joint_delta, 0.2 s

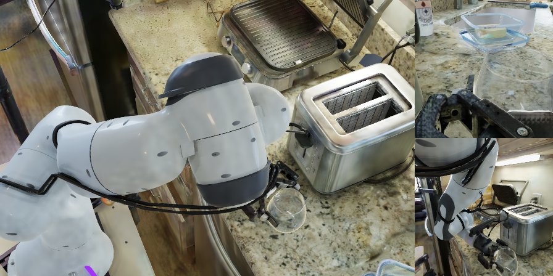R joints -45 53 56 -144 -116 63 -17, 442 -127 55, 32 -93 -18, -94 -33 1, 85. Camera 47 -547 1052, 25 55 -80, 91 -42 0

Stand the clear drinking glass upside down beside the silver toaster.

R493495508494504501505460
